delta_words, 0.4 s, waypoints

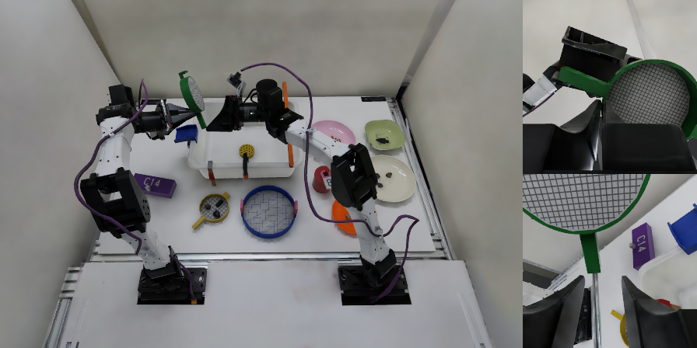R -148 684 588, -99 9 6, 11 70 71, 39. L -200 642 597, 84 34 41, -28 -39 88, 3. Camera 959, 0 85 52, 100 0 0

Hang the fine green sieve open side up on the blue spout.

R right 47 up 20 away 9 tipaway 3 cw 4 tipright 1 L left 12 down 6 near 11 tipaway 5 tipleft 11 close 3
